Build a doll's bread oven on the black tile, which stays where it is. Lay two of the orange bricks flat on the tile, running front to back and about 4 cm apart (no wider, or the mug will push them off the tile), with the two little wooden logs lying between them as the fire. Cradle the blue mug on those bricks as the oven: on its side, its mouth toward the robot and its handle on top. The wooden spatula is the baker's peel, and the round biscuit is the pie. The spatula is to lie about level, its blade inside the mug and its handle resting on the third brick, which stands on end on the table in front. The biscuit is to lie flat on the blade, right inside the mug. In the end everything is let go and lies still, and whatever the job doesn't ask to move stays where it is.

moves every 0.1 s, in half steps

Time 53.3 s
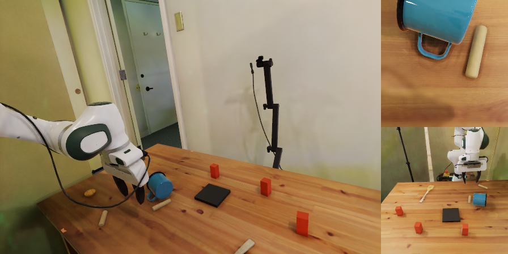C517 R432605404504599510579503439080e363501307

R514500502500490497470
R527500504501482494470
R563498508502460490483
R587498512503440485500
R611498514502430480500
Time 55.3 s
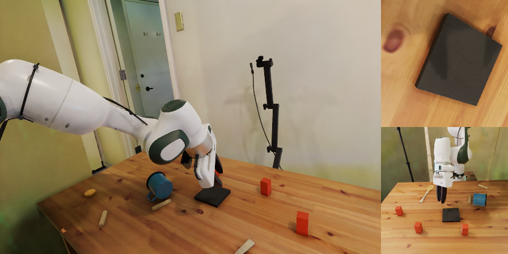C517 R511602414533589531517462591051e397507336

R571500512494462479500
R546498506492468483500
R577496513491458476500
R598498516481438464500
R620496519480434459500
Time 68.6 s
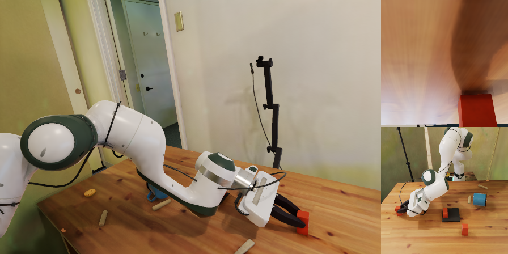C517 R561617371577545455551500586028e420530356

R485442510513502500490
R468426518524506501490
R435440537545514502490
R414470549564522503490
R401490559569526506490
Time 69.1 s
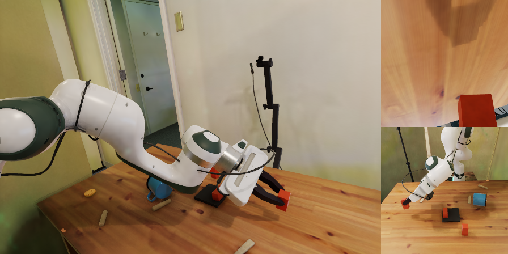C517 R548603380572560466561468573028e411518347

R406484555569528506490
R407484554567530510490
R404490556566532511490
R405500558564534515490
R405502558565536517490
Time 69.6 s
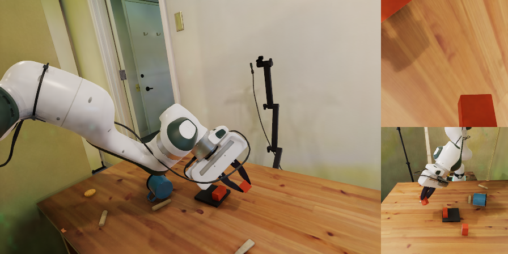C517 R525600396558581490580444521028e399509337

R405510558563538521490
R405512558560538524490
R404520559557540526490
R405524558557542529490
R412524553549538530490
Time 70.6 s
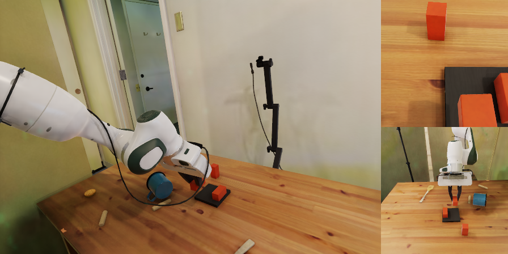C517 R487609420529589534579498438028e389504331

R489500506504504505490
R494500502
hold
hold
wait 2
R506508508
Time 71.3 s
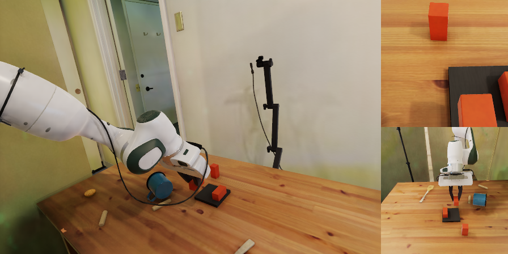C517 R486609421528589535578500438028e390504332

R515516519
R530532537
R540542550
R531544539
R520540525
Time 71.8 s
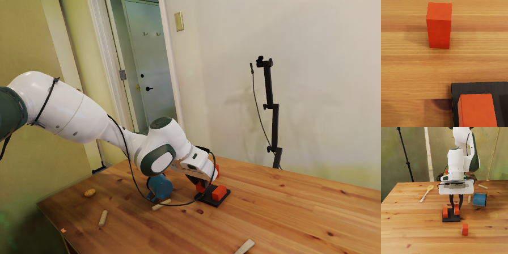C517 R492618429528590534578500437028e397509341

R506526508
R505520503
R504510502502500499514
R504504502502500499513
R501500502502498499510
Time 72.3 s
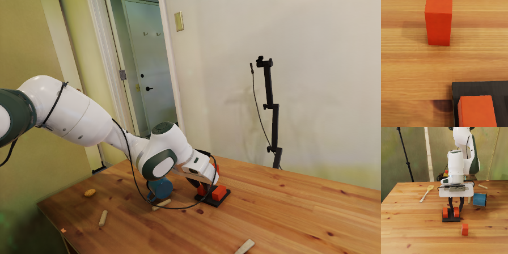C517 R493621430528589535578499438039e399510343

hold
hold
hold
hold
hold
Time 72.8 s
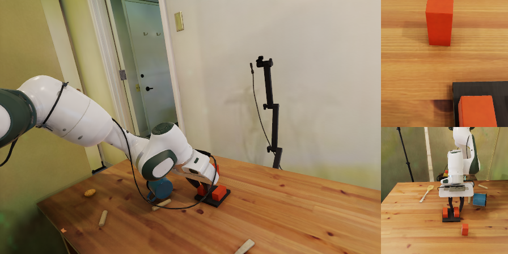C517 R493621430528589535578500438039e398510343

hold
hold
hold
R499486498
R499468498
R492434493
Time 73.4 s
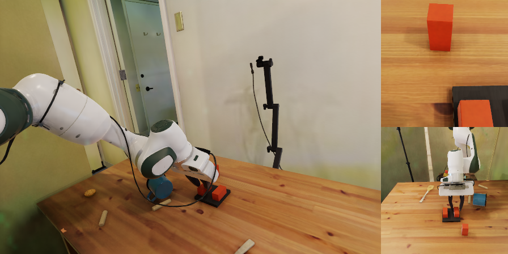C517 R493616430529589536579500438039e397509340

R488412489498502504500
R454410478492506509500
R425424470487510516500
R390452462481514521500
R375470457478516523500
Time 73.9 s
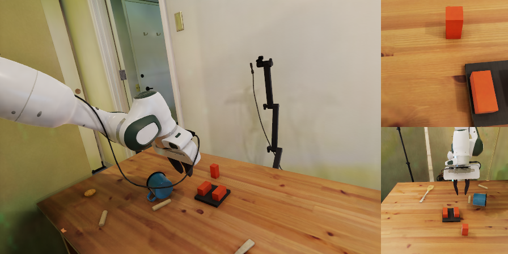C517 R475598423519595525573503432039e385503327

R371492455475518523500
R371502457476518522500
R385532459477516519500
R400554465480514516500
R432568475486510511500
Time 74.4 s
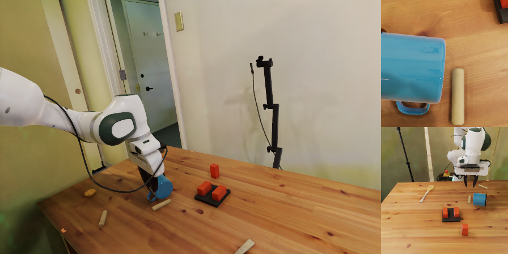C517 R445605413503600504563501422039e377501320

R453564484491508508500
R478544492495506504500
R486530496496504501500
R496508498
hold
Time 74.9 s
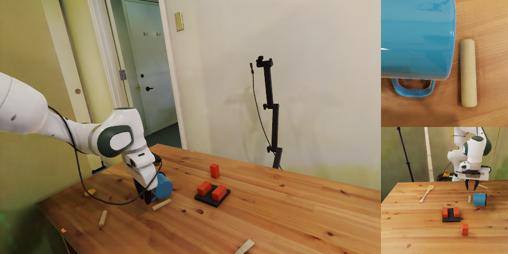C517 R439614412500600500560500420039e377501322

hold
hold
hold
hold
hold
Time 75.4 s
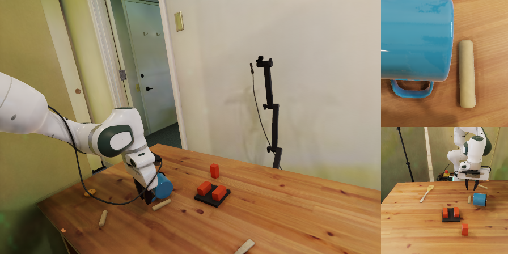C517 R439614412500600500560500420039e378501322

hold
R508514507
R514528512
R522550518
R525560518
R514548512
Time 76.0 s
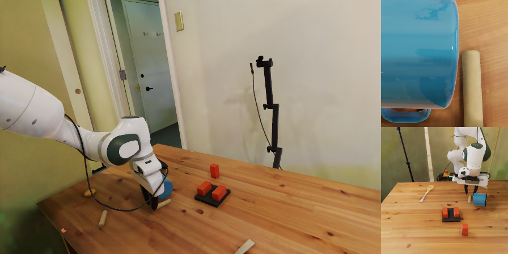C517 R443624414500600500560499420039e382502328

R507530505
R500508500501498502467
R500502500501498502467
R500502500501500502481
R498502501500500500491
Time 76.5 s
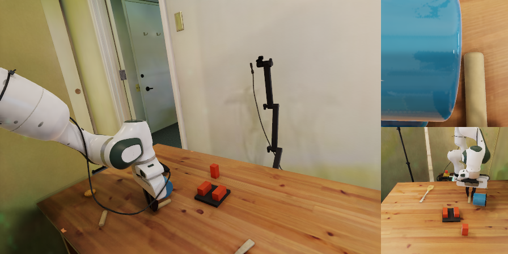C517 R444626415500600500560500420017e383503330

R498502501500500500491
R498502501500500500491
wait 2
R500484500
R500468500
R500430500
R499406498
R503394497
R507398497
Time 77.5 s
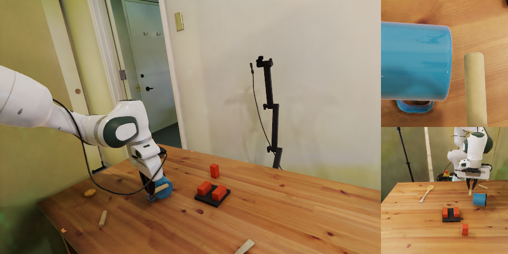C517 R444606415500600500560500420017e380501324

R546420499500492500490
R581436502500486500490
R618492503498484501490
R630534506497482503490
R630558508498482501490
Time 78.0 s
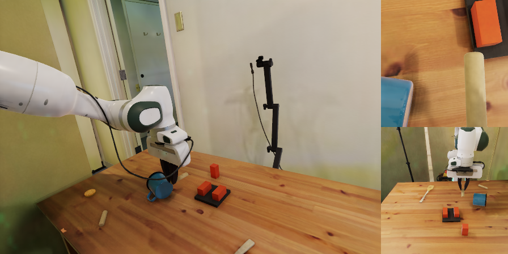C517 R469602415500600500570500429017e388504332

R626548509500482500490
R600528507500484500490
R582522506500488500490
R552510504501492502490
R532502502
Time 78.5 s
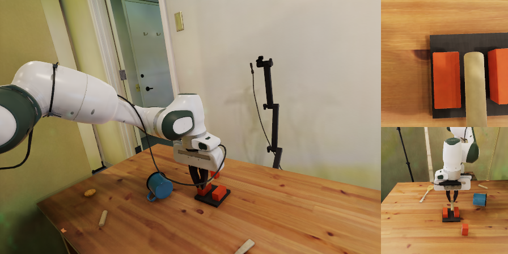C517 R491610417500600500577500437017e402512342

R511496501
R503496500
hold
hold
hold
hold
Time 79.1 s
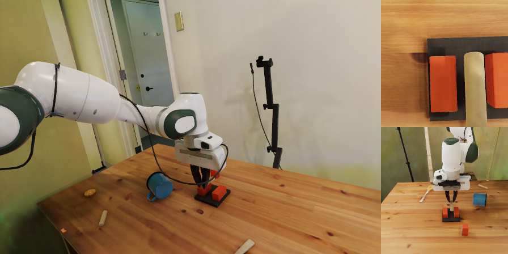C517 R492610417500600500578500437017e403512343

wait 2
R500514500
R500528500
R501544502
R500546503
R498538504
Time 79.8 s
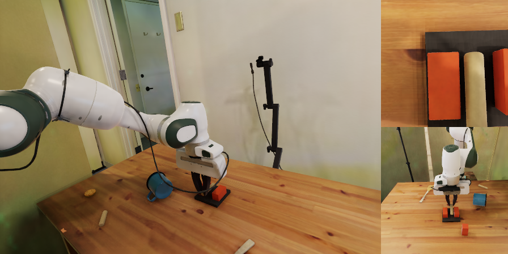C517 R491618417499600500578500437017e405514344

R495530507
R497522505
R498520501
R500512500502500499514
R501504502502500499514
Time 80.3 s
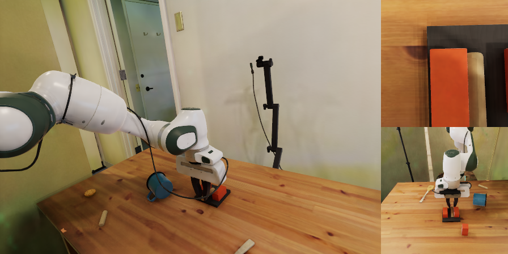C517 R491623417500600500578500437024e406514346

R501500502500500500510
hold
hold
hold
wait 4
R500486500
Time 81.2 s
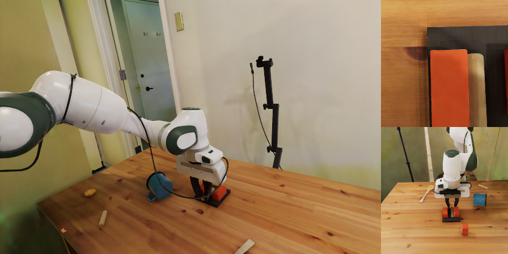C517 R491622417500600500578500437028e405514345

R500472500
R486438496500496500511
R474416493499494498511
R425434483499482498506
R384470477498470501500
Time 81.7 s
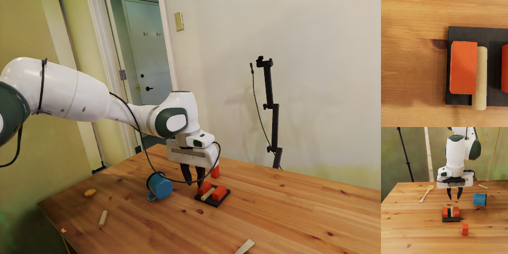C517 R481608416500600500584500446038e397509338

R361500473500466500500
R369494472502466499500
R369492472502466499500
R368494473502466499500
R365494475502464499500
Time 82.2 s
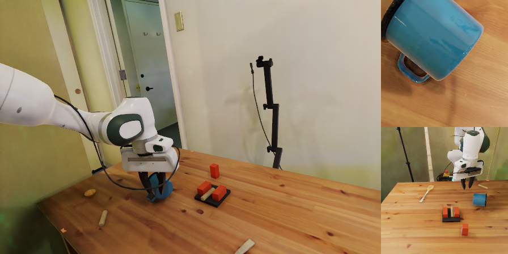C517 R447606410500600500597500476038e377501322

R366494474500464500500
R366492474501466502500
R368494473501466502500
R376494474501468502500
R382494477500470500500
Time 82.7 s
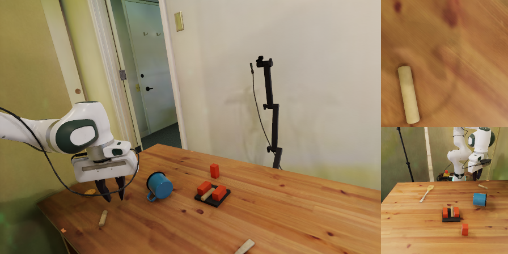C517 R413604404500600500600500508038e361502304

R405496481500476500500e481514438
R423496485501482502500e491512448
R453498486501488502500
R471500490500492500500
R486502496
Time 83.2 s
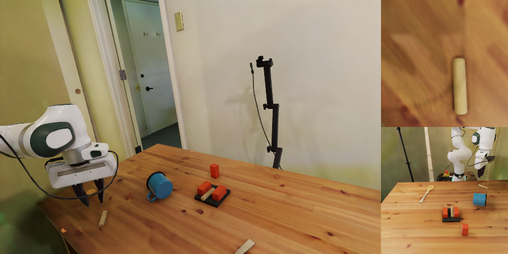C517 R399604402501600500598499521038e358504294

R493500498
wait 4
R496510508
R494520518
R490542542
R489556557498498501500
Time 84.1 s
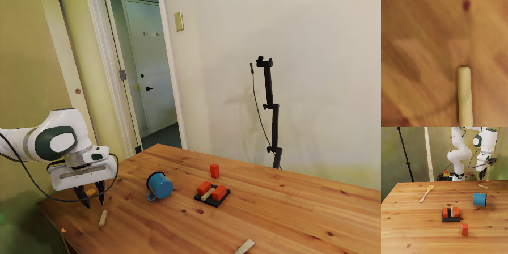C517 R397609407501600500598499522038e361503300

R487564567
R489562566
R492556547
R495552532
R501536514
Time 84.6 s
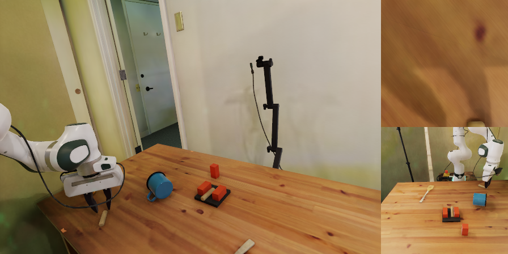C517 R394624419500600499598501522038e369501318

R501524507
R501510502502498499468
R500504500502498499468
R500502500500500500482
R500502500500500500491
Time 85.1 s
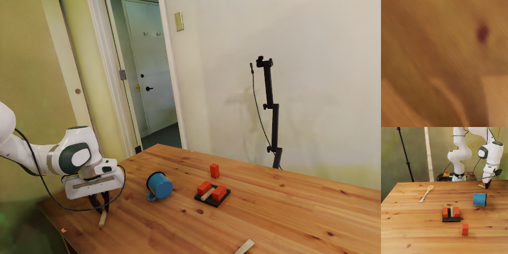C517 R394626419500600500597500523017e369501320

R500502500500500500491
R500502500500500500491
R500486500
R500470500
R523438500500506500490
R544418498500512500490
R594434496498522501490
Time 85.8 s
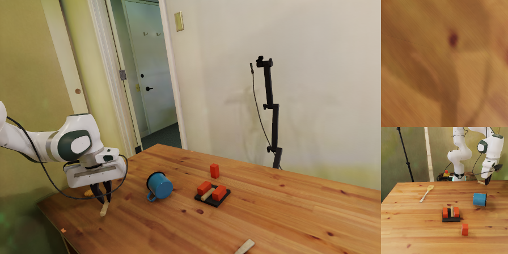C517 R401613419500600501599500516017e368501316

R623460496498530501490
R644478497498534501490
R636474501500532500490
R629470501499532498490
R634476498497534500490
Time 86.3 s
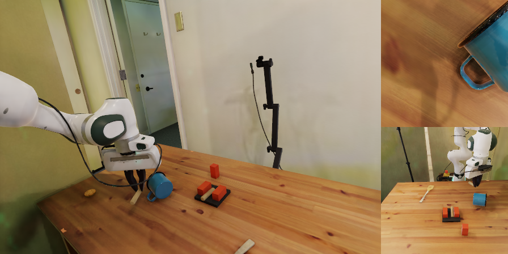C517 R437606418500600501599500484017e376501322

R636488501498534501490
R639492501498532501490
R638496499497532500490
R636498501497534500490
R632504502500532500490
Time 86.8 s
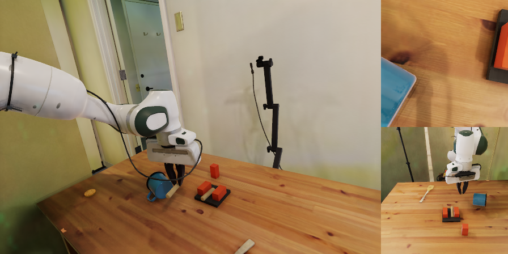C517 R473605417500600500589500454017e392506335

R627506501500530500490
R601504501498526501490
R582500503498520501490
R548498505498512501490
R532498502500508500490
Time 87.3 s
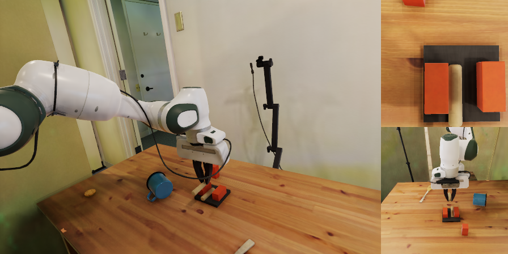C517 R495606417500600500579500439017e404513343

R511500501
R504498502
hold
hold
R508504509
R515508519
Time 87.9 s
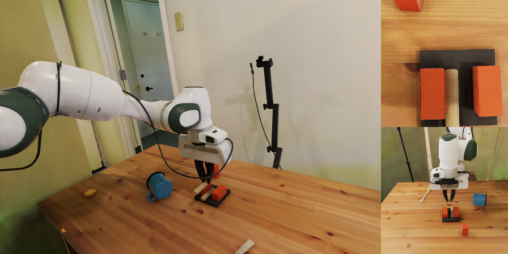C517 R497606418500600500578500438017e406514345

R530516537
R537520550
R541520554
R540520553
R534522542
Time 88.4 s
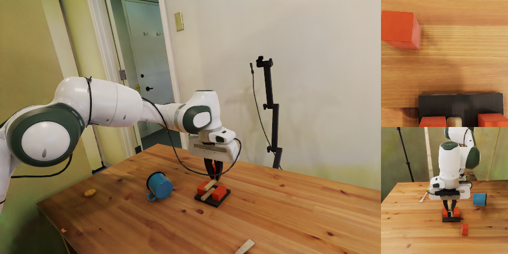C517 R506612430500600500578500438017e415524353

R526530533
R514534514
R507534505
R502528499
R502526499
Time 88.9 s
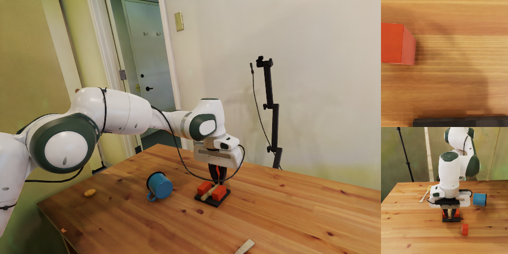C517 R509620432500600500578500438017e419530357

R502522499
R501518502
R501508502501500502514
R501502502501500502514
R500500500500500500510
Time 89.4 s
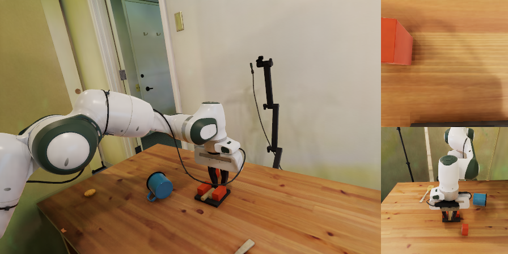C517 R509623432500600500578501438028e419531357

hold
hold
hold
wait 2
R502484499
R502470499
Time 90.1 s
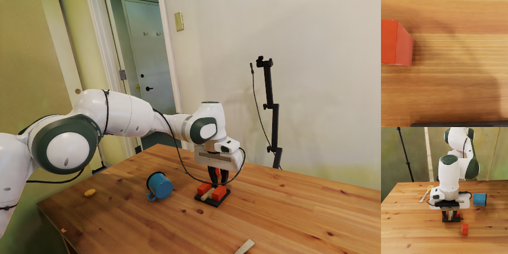C517 R509621432500600500578500438028e419530357

R500438500
R497420500
R490406498
R483408498502502499500
R455416495505506493540
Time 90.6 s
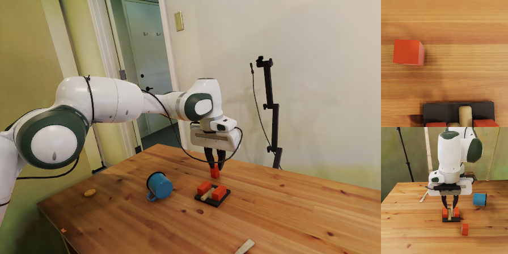C517 R507599432501600502577500437035e414524353

R427422492507508489540
R392444487509510485528
R378462485512514483509
R371490483515514480500
R370500482517514479500
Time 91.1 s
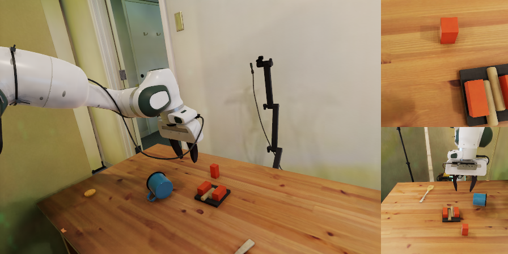C517 R478587430516598511570497428070e390506335

R373520482515514480500
R374534483516514482500
R382552487516514482500
R385560485516514482500
R396564486514512486500
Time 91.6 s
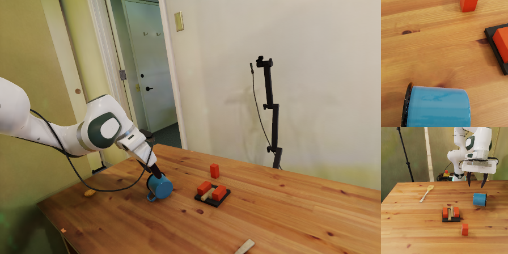C517 R446598427533592521560497420070e371501317

R408562487514510486500
R430548490511508488500
R440540492510506490500
R466520496506506495500
R480514498505504496500
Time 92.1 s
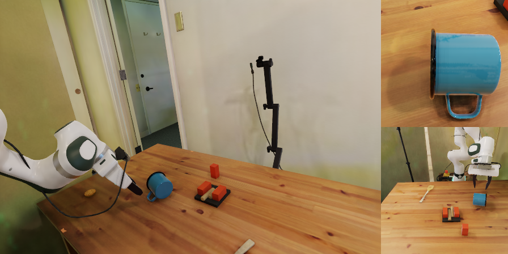C517 R430609425541587527555500416070e363501314

R494504499
hold
hold
R503498500
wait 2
R507510505
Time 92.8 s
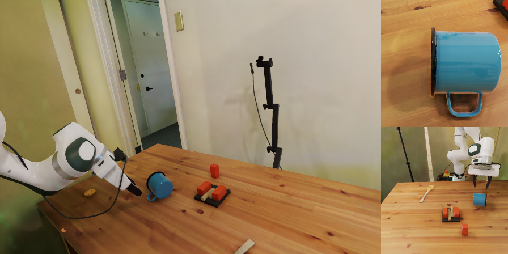C517 R429610424542587527554500416070e364501315

R515522509
R528546519
R537558527
R538556528
R534544526
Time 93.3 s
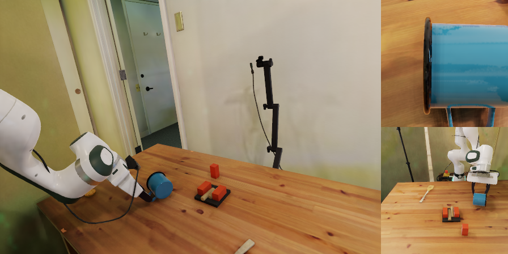C517 R437621429542587527554500416070e373501326

R522526518
R513518513
R505508506500500500465
R501504504500500500465
R500500503500500500478
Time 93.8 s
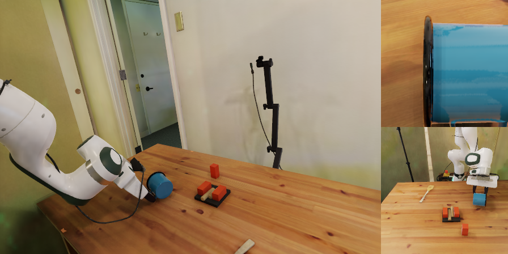C517 R439624431542587527554500416049e378502330

R501500502500500500487
R501500502500500500487
R500500500500500500487
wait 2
R500486500
R500472500
R512440498488492492490
R522422492477486485490
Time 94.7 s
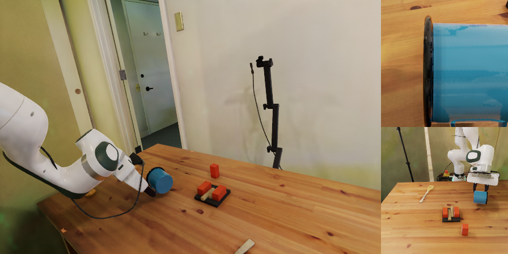C517 R441616431545586524558493419049e376502328

R543424493457476475490
R558442492441466471490
R570454495435464473490
R568452499434464476490
R566450496431468478490
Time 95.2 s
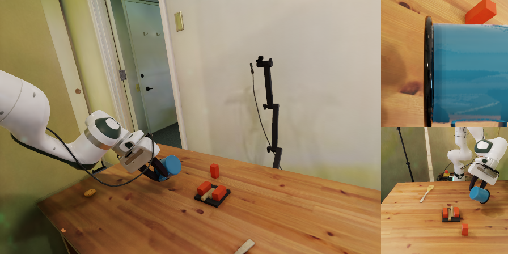C517 R457601428562578495570442459049e378502331

R563448498431470478490
R566448499428470484490
R567448495426472485490
R565450494424478489490
R563454498424478492490
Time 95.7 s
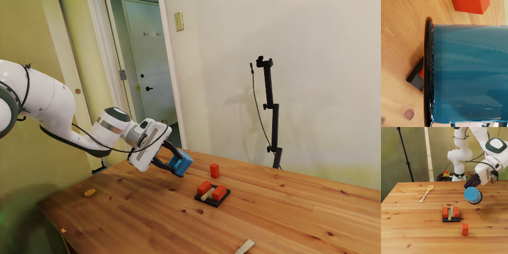C517 R474588426577555466563427526049e389508343

R566460499422482496490
R567462497421486497490
R566472496419490498490
R564480500420492500490
R563494498424496502490
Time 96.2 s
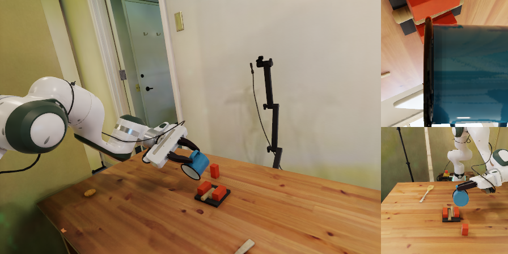C517 R492581425582521447557466575049e400518357

R558502499428500504490
R546512499443502502490
R534514501457504501490
R521510501471504503490
R514504502483502501490
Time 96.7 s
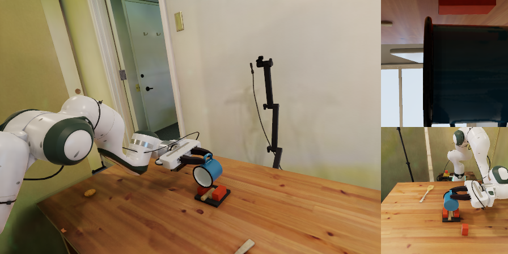C517 R501585424581499441559500581049e407529367

R504500502492500499490
hold
hold
hold
hold
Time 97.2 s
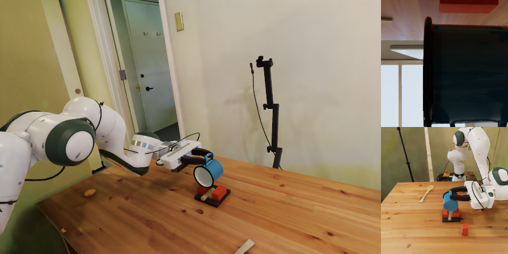C517 R502585424581498441559502581049e407530368

hold
hold
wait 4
R500510500
R500522500498496501490
R501538502
